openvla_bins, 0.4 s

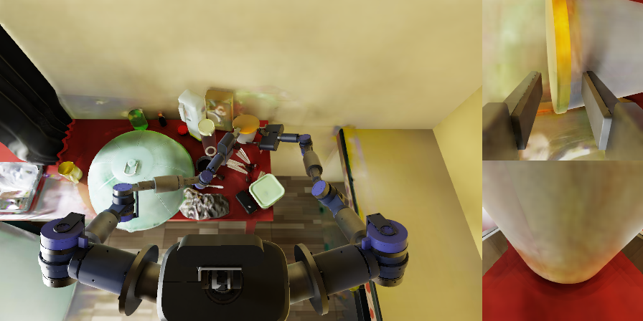R 56 -134 1530, -85 -8 53, 35 -83 43, 86. L -18 -143 1413, 44 -69 57, -9 60 80, 30. Camera 1332, 1 -46 -89

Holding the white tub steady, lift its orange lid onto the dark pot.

128 127 128 128 128 129 201 128 127 128 128 128 128 63
